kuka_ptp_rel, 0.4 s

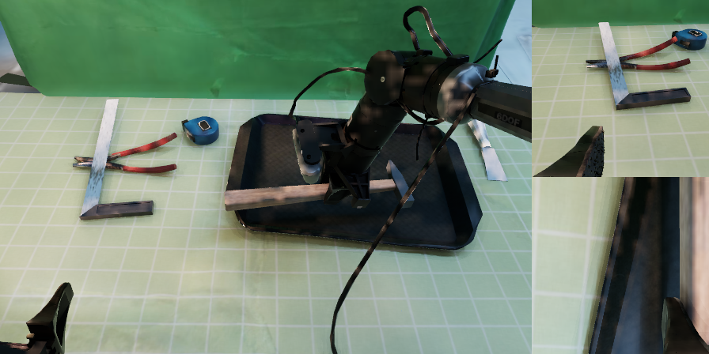R joints 24 117 -93 12 62 -80, 387 -79 77, 5 21 -98, 99 15 8, 23. L joints -1 0 2 -5 17 6, 181 292 144, 97 -4 -25, -5 -100 -4, 100. Camera 13 24 528, 66 0 -75, 2 -100 2

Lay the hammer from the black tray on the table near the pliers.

R: PTP_REL {A1 8.64, A2 0.70, A3 -0.75, A4 -2.75, A5 -1.53, A6 11.69}
R: GRIP(0.0)
